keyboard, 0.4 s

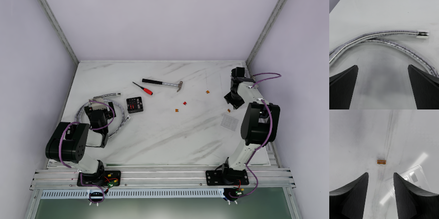R 384 873 545, 38 89 25, 56 -1 -83, 42. L -334 881 523, -27 21 94, 96 6 26, 84. Camera 945, 1 86 50, 100 -1 0

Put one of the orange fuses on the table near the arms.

R> f21 e3 x1
